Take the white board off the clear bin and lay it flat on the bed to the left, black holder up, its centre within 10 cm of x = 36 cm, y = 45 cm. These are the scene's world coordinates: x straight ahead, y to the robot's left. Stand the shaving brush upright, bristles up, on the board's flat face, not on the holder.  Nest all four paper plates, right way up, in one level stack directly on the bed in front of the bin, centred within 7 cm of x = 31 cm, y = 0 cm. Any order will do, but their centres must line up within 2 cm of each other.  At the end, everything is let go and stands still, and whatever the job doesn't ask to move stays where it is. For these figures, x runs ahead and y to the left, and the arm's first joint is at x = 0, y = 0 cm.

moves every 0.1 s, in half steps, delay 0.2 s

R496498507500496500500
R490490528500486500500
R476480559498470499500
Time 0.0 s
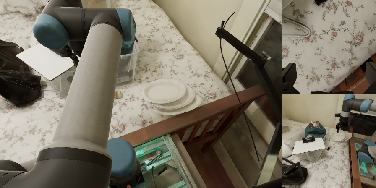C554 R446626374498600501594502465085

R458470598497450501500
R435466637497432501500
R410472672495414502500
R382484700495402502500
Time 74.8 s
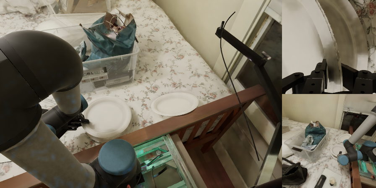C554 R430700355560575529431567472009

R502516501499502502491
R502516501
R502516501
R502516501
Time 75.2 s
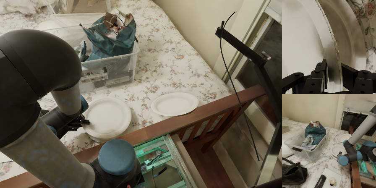C554 R430701355560575529431566472009

R503516504
R503514504
R503514504
R502512501
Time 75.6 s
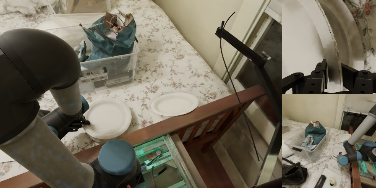C554 R430703355560575528430566473009

R502512501
R502510501
R502510501
R502510501
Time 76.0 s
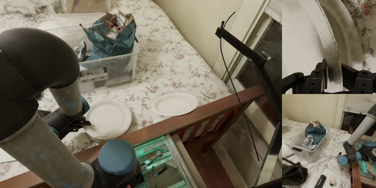C554 R430704355560575528430566473009

R501510503
R501510503
R501510503
R502510501
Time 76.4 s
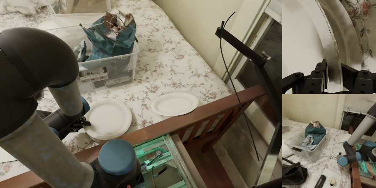C554 R430705355560575528430566473009

R502510501
R502508501498502499491
R502506501
R501504503
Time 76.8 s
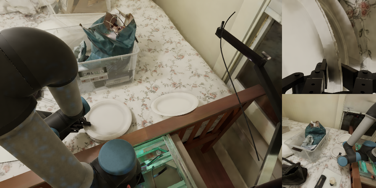C554 R430706355560575528430566473009

hold
hold
hold
hold
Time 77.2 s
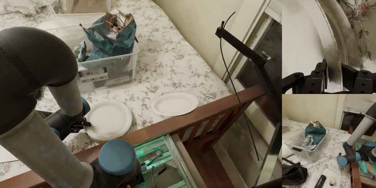C554 R430707355560575527430566472009

hold
R500500500500500500522
R500500500500500500522
R501500498500500500522
R501500498500500500522
